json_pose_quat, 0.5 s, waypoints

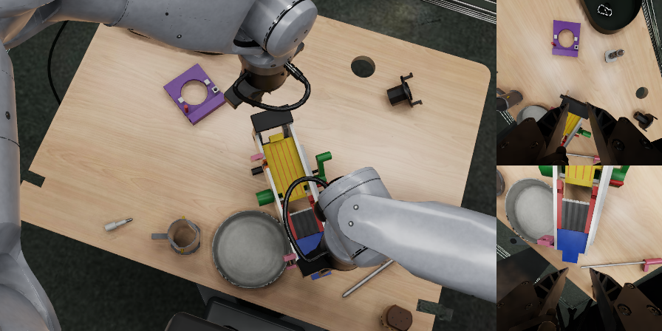R 223 -79 112, -7 -6 -100, 71 -70 -1, 33. L 426 109 173, -1 0 -100, 89 -46 -1, 28. Camera 93 23 937, 27 9 -96, 33 -95 0
{"right": {"position": [0.223, -0.079, 0.112], "rotation": [0.015, 0.921, 0.386, -0.043], "gripper": 0.033}, "left": {"position": [0.426, 0.109, 0.173], "rotation": [0.002, -0.854, -0.521, 0.004], "gripper": 0.028}}

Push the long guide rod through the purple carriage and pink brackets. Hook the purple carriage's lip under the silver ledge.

{"right": {"position": [0.263, -0.131, 0.115], "rotation": [0.046, 0.778, 0.626, -0.019]}, "left": {"position": [0.425, 0.156, 0.162], "rotation": [-0.056, -0.677, -0.734, -0.005], "gripper": 0.034}}
